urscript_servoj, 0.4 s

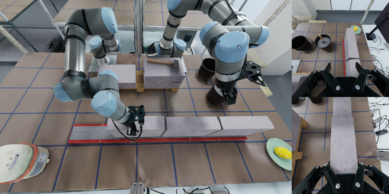R joints 102 -51 57 -101 -71 -78, 714 -5 221, -2 34 -94, 100 1 -2, 77. L joints -85 -105 -73 -86 121 -84, 623 425 386, 2 51 -86, 100 0 2, 88. Camera 890 13 829, -50 5 -86, 3 100 4
servoj([1.7756, -0.8820, 1.0034, -1.7550, -1.2362, -1.3613]) # right
rq_move(35) # right
servoj([-1.4848, -1.8411, -1.2757, -1.5070, 2.1084, -1.4700]) # left
rq_move(2) # left

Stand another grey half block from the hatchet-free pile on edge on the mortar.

servoj([1.7815, -0.8677, 0.9930, -1.7522, -1.2347, -1.3550]) # right
rq_move(109) # right
rq_move(0) # left
